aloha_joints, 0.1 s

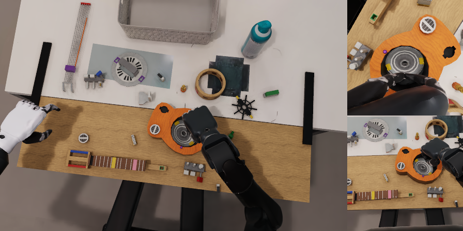R joints -47 -23 29 -7 -52 11 66, 456 -58 88, -14 22 -97, 84 54 0, 0, tips -16 102 164, -15 131 173, -33 104 137, -39 104 115, -53 104 115. L joints -17 61 -1 -20 19 7 -38, 406 333 175, 5 -52 -85, 91 -33 26, 60, tips 41 96 150, 42 176 145, 50 116 106, 63 116 91, 86 113 82. Camera 297 -33 1038, 20 3 -98, 14 -99 0
[-0.295, 1.058, -0.012, -0.357, 0.335, 0.120, -0.655, 1.00, 0.041, 0.096, 0.150, 0.042, 0.176, 0.145, 0.050, 0.116, 0.106, 0.063, 0.116, 0.091, 0.086, 0.113, 0.082, -0.821, -0.395, 0.501, -0.121, -0.907, 0.194, 1.155, 0.00, -0.016, 0.102, 0.164, -0.015, 0.131, 0.173, -0.033, 0.104, 0.137, -0.039, 0.104, 0.115, -0.053, 0.104, 0.115]

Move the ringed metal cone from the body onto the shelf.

[-0.295, 1.058, -0.012, -0.357, 0.335, 0.120, -0.655, 1.00, 0.041, 0.096, 0.150, 0.042, 0.176, 0.145, 0.050, 0.116, 0.106, 0.063, 0.116, 0.091, 0.086, 0.113, 0.082, -0.821, -0.395, 0.502, -0.121, -0.907, 0.197, 1.155, 0.00, -0.016, 0.102, 0.164, -0.015, 0.131, 0.173, -0.033, 0.104, 0.137, -0.039, 0.104, 0.115, -0.053, 0.104, 0.115]
